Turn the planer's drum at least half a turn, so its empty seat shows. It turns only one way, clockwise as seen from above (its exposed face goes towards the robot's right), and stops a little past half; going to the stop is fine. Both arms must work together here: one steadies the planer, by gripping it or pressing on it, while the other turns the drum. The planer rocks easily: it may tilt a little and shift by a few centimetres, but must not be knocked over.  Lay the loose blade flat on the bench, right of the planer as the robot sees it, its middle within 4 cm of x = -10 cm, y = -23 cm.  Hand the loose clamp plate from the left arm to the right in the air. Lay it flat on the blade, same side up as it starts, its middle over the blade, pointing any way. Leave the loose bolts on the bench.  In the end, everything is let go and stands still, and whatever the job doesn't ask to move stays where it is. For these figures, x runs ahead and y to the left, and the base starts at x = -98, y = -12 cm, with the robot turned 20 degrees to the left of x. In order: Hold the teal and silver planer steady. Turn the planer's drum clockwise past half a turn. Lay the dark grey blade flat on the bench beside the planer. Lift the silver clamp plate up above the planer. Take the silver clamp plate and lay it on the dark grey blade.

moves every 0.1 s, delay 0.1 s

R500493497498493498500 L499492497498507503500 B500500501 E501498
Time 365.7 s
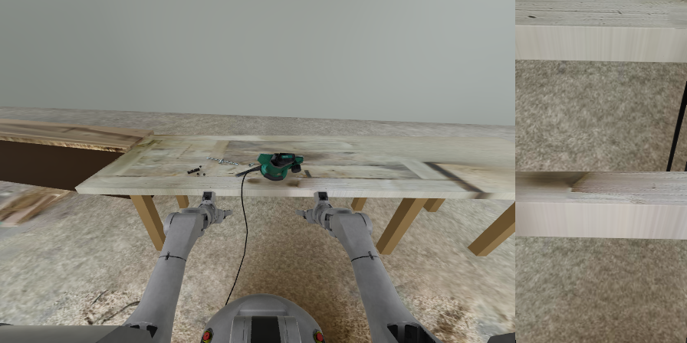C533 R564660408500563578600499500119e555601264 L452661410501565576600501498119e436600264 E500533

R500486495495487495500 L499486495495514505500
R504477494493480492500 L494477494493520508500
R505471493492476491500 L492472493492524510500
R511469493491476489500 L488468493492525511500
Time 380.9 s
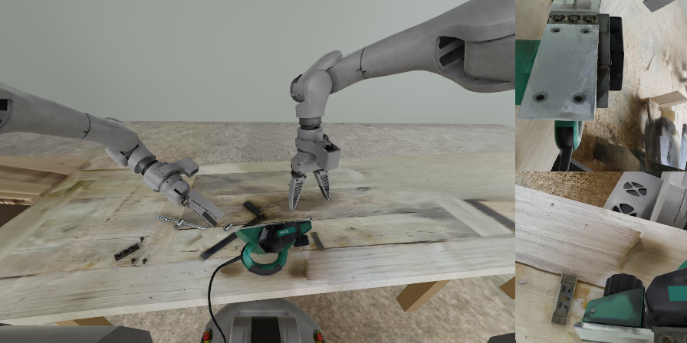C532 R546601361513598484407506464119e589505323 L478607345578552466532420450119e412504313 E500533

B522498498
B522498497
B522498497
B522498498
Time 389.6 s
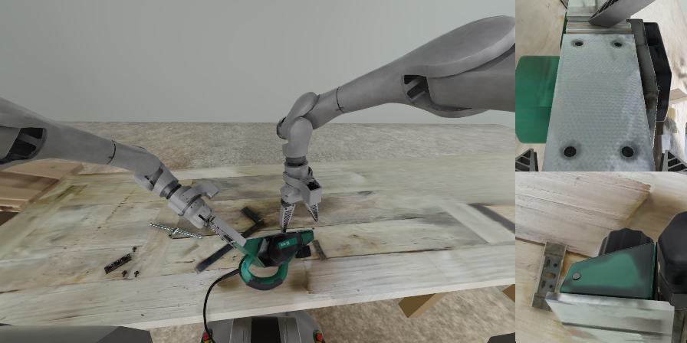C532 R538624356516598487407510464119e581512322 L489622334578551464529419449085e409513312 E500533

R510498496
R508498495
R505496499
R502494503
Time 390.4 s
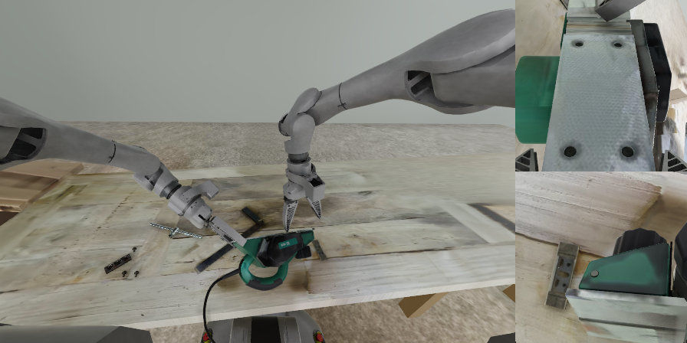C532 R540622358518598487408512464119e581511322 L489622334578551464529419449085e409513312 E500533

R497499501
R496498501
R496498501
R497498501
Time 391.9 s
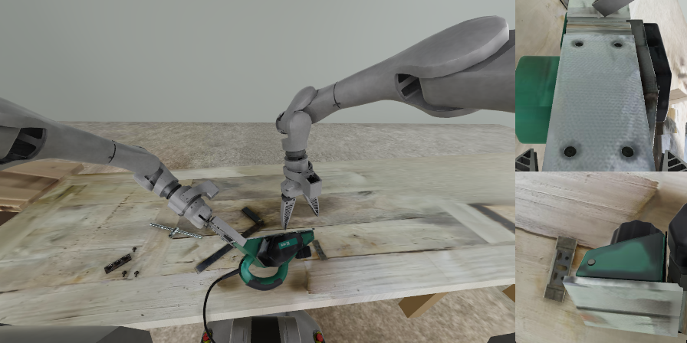C532 R538621359518597487408512463119e577513322 L489622334578551464529419449085e409513312 E500533

R494507505502500495500
R494508505502500495500
R494509505503500495500
R494509504503500495500
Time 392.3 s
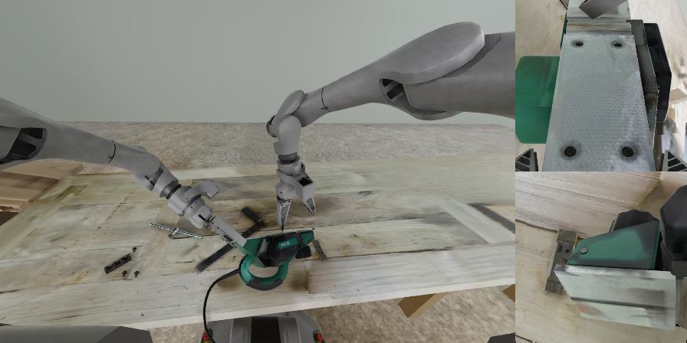C532 R535624361524596490409519463119e571514323 L489622334578551464529419449085e409513312 E500533

R494508504502500495500
R498507500501500497500e487498500
R501508495e496492499
R501503498
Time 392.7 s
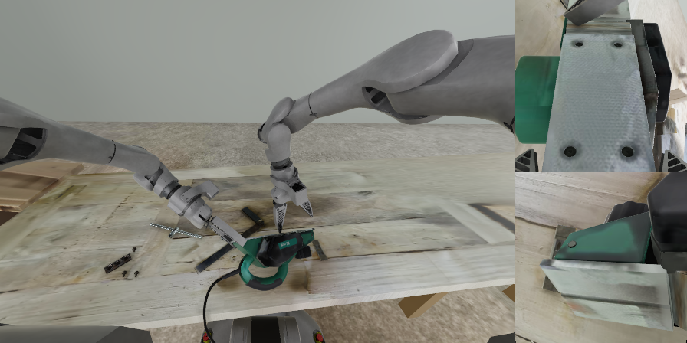C532 R534627359528595490410523463119e567514324 L489622334578551464529419449085e409513312 E500533

R504500499
R507500497
R509498497
R510497497
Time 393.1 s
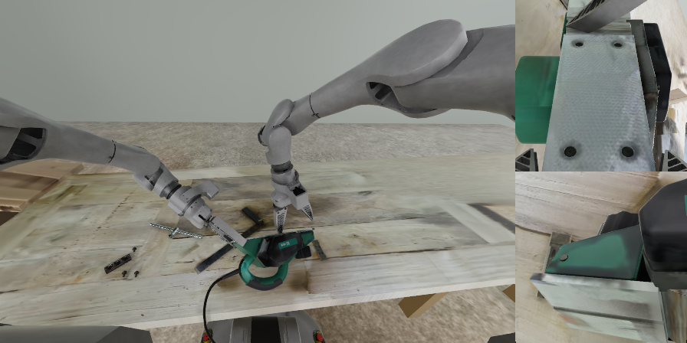C532 R535627357528596491410523463119e569511323 L489622334578551464529419449085e409513312 E500533

R512497496
R513497495
R513497494
R512497493
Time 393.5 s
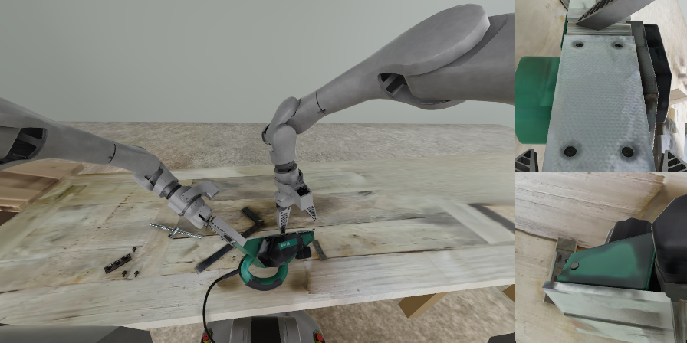C532 R537626356528596492410523464119e572508322 L489622334578551464529419449085e409513312 E500533

R510497492
R508497493
R505497494
R504497494
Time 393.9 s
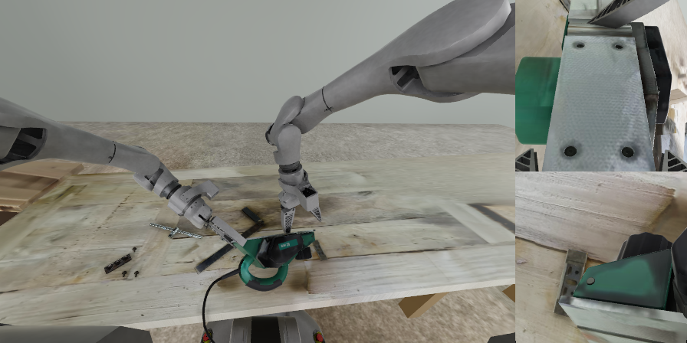C532 R540625354529595492410524464119e574506322 L489622334578551464529419449085e409513312 E500533

R501495499
R499494503
R498493507
R498494508
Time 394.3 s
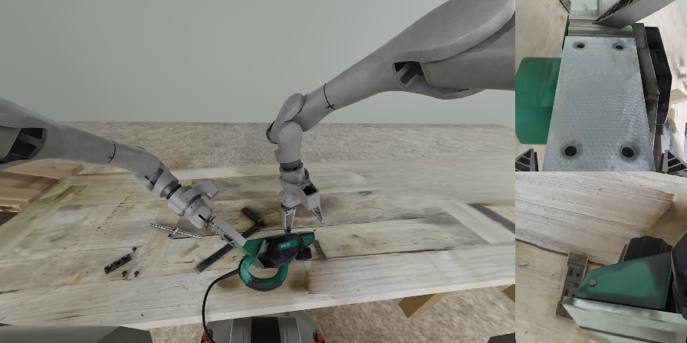C532 R540623355529595491410524463119e574505321 L489622334578551464529419449085e409513312 E500533

R497496507
R496497507
R495497507
R494497508
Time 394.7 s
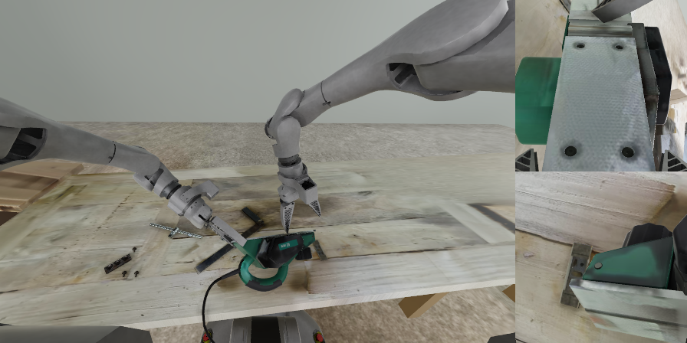C532 R539621358529595491410524464119e572506322 L489622334578551464529419449085e409513312 E500533

R494502505499501501500
R493507502499501503500
R493509501499501504500
R495509503499501504500
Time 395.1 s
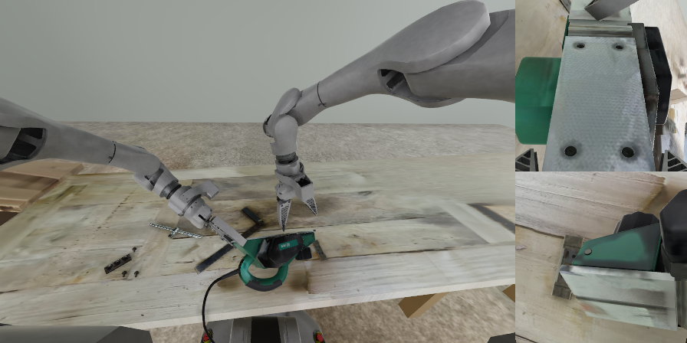C532 R536622359525596490409520464119e571509323 L489622334578551464529419449085e409513312 E500533

R496509503498500504500
R498507502
R498507502499501502500
R495508502499501503500
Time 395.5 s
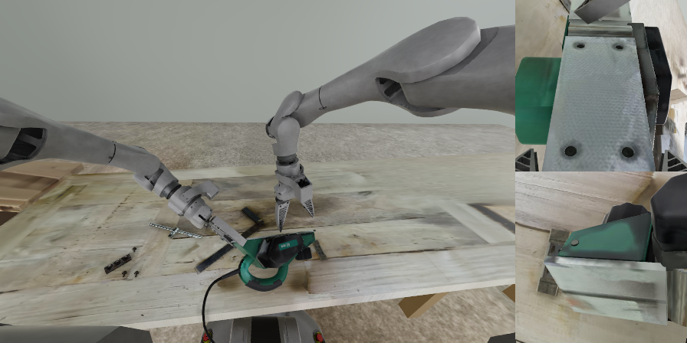C532 R534624360521597488408515464119e572513323 L489622334578551464529419449085e409513312 E500533

R495509503499501504500
R496509503499501504500
R496509503499501504500
R498507501
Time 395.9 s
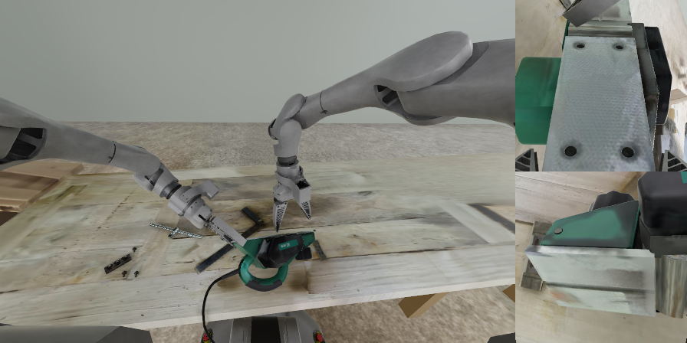C532 R531627361515598486407509465119e572516323 L489622334578551464529419449085e409513312 E500533

R501506497
R503505494
R502504496
R503500498
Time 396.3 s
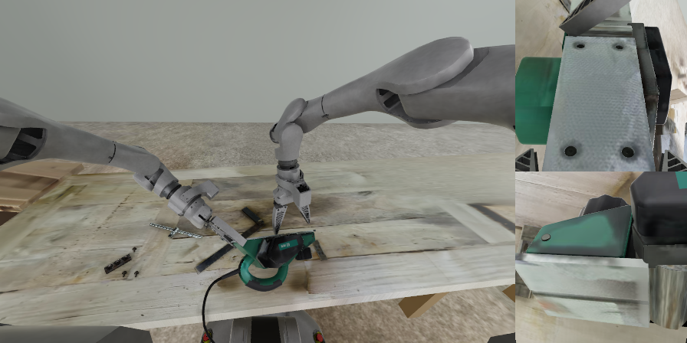C532 R531629358514598485407509465119e574517323 L489622334578551464529419449085e409513312 E500533

R503500496
R506498496
R508496497
R509495499
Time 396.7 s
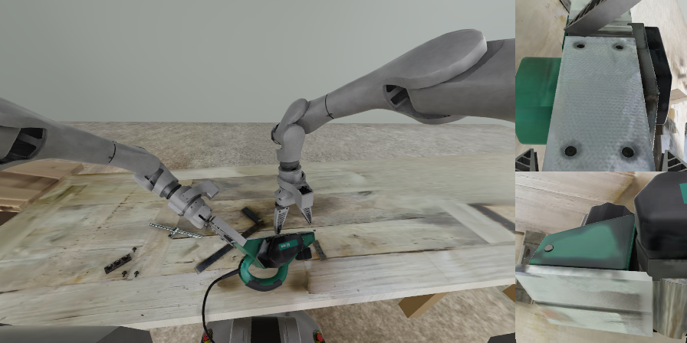C532 R533629357514598486407508465119e576515323 L489622334578551464529419449085e409513312 E500533

R511495500
R510496501
R512497501
R513496501
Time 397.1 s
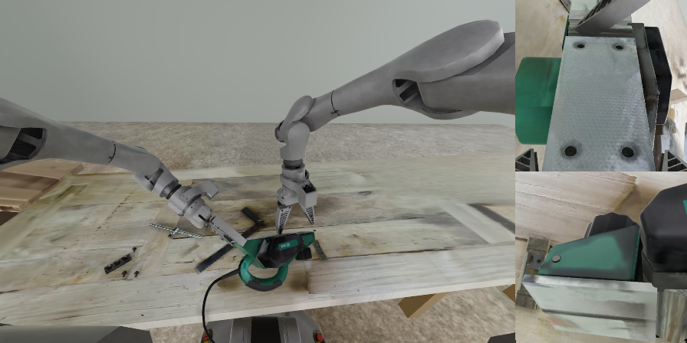C532 R534627356513598485406507466119e579513322 L489622334578551464529419449085e409513312 E500533

R515496500
R516496499
R516496498
R516497497
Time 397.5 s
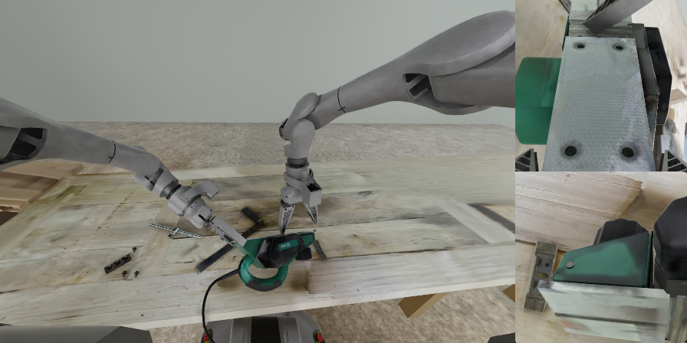C532 R537625355513598486406507466119e582511321 L489622334578551464529419449085e409513312 E500533

R514497496
R511498497
R505498501
R501498505
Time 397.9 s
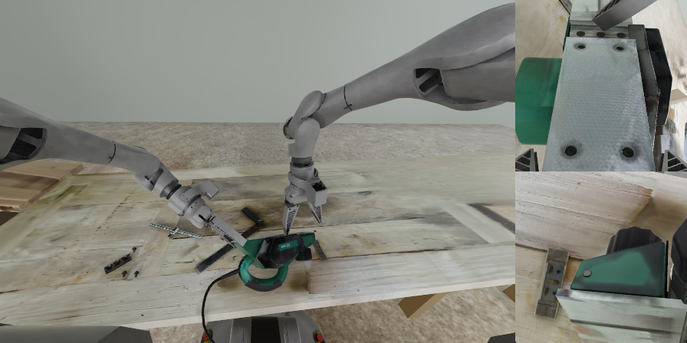C532 R540624355514598486406508466119e583509321 L489622334578551464529419449085e409513312 E500533

R498498508
R497500504
R496504502
R496507502
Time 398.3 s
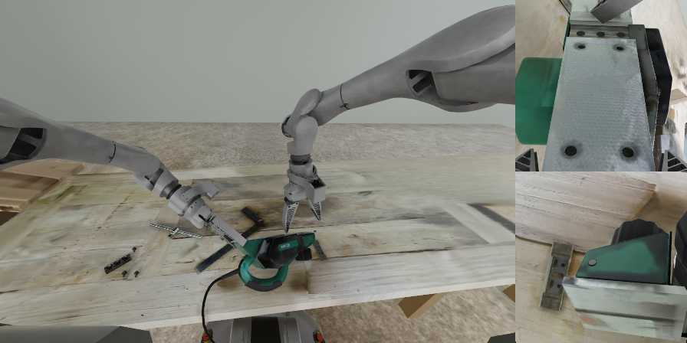C532 R539624357514598486407509466119e581510321 L489622334578551464529419449085e409513312 E500533

R498506499
R500504497
R503502497
R506500498
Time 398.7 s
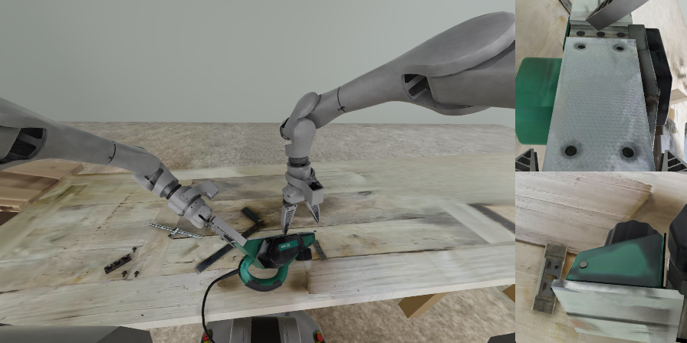C532 R538626355514598485407508465119e581511321 L489622334578551464529419449085e409513312 E500533

R507499498
R508498497
R508498497
R507498496
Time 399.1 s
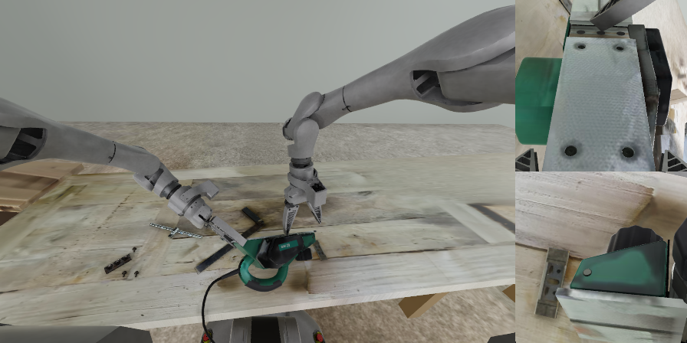C532 R540625355514598486406508466119e583510321 L489622334578551464529419449085e409513312 E500533

R506498496
R504498496
R502496500
R500495504
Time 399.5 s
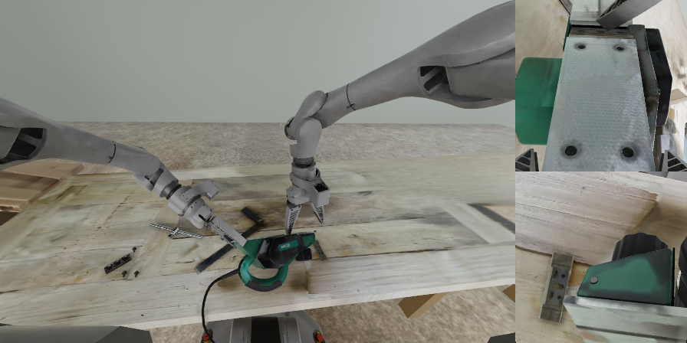C532 R541624354514598486407509466119e584508320 L489622334578551464529419449085e409513312 E500533

R499494507
R498496507
R497498504
R496499503
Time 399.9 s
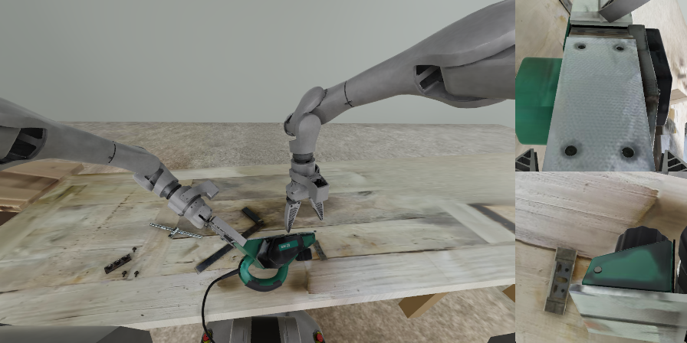C532 R541622356515598486407509466119e583508321 L489622334578551464529419449085e409513312 E500533

R496499503
R496499503
R497498503
R497498503
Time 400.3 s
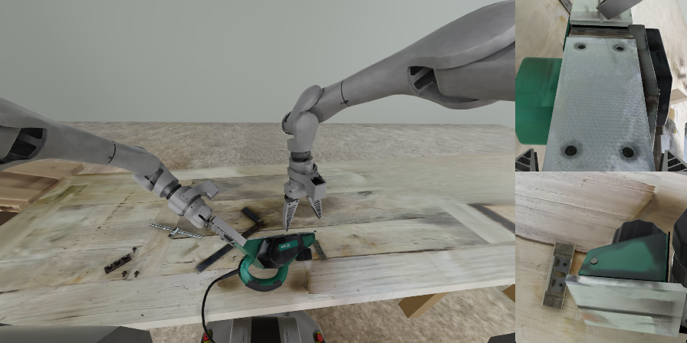C532 R539621357515598486407509466119e581509321 L489622334578551464529419449085e409513312 E500533

R498499501
hold
hold
hold
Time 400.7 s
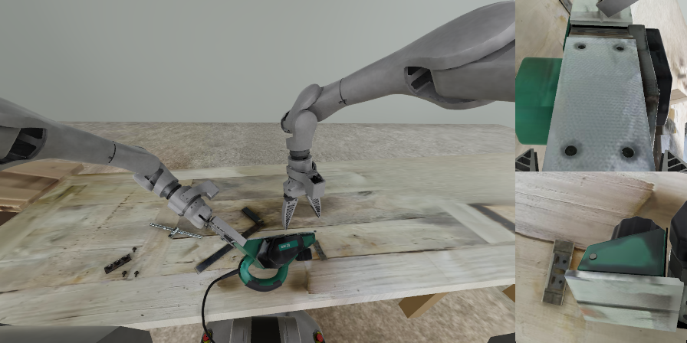C532 R539621358515598486407509466119e582508320 L489622334578551464529419449085e409513312 E500533

R506500504506502503475
R513500508512503505475
R522496516519506508460
R524495517522507510464
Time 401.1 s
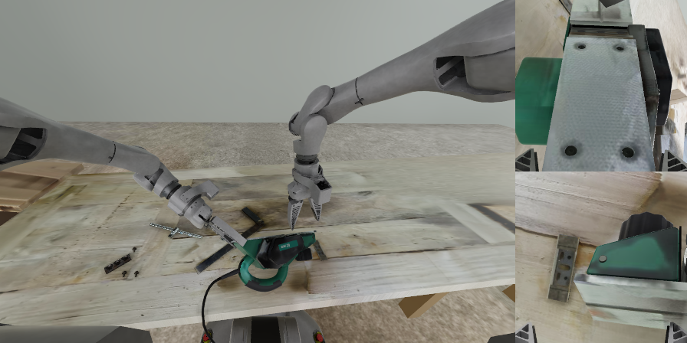C532 R543622360509600499405508469078e595506314 L489622334578551464529419449085e409513312 E500533

R530499510520508510468
R533503504518507509491
R535508498516506508500
R533510494515505508500
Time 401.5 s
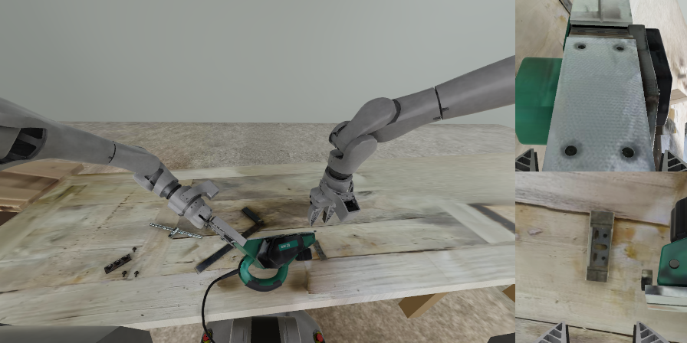C532 R558625360500597524403506478045e619508295 L489622334578551464529419449085e409513312 E500533

R525514486513505507500
R516516480512505507500
R503518475509504505500
R491518473506503504500
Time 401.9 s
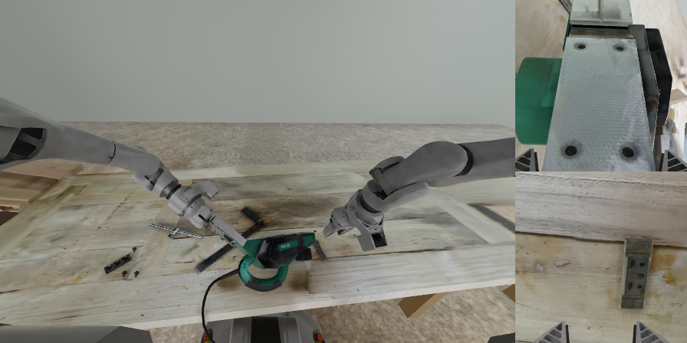C532 R567632351496592538401502484045e632521274 L489622334578551464529419449085e409513312 E500533

R486518475504502503500
R486518476e502516489
R488513484
R491510488
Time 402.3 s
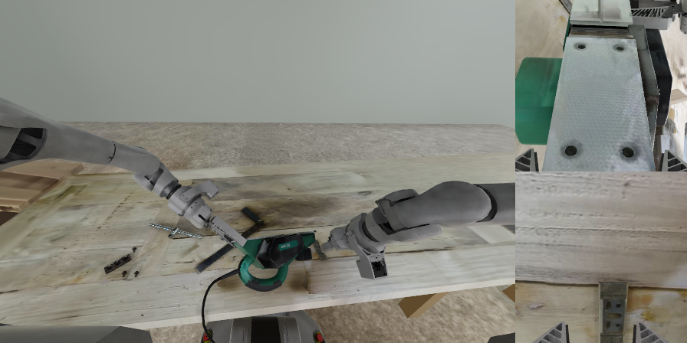C532 R562639342494591541401500485045e634528266 L489622334578551464529419449085e409513312 E500533

R495505496
R498502500
R499499503
R500498503
